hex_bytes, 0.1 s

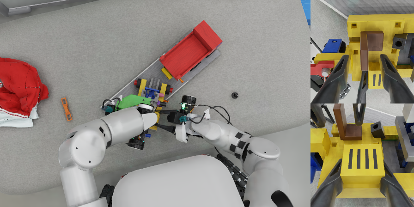R 7 971 47, -93 32 19, 22 7 97, 30. L -36 943 40, -8 100 -1, 23 3 97, 30. Camera 1023, 1 100 9, 100 -1 0

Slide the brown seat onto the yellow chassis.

800800800800800800FFF80B7FE75D80080080045F
